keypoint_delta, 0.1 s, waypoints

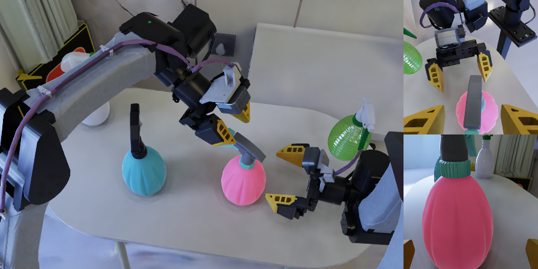R 153 738 368, -94 8 32, 32 -2 95, 92. L 63 596 390, 73 56 -40, -51 6 -86, 43. Camera 819, 0 85 53, 100 0 0

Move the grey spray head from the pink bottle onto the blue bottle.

R499500497498497493499505502 L507514497498502497502501506
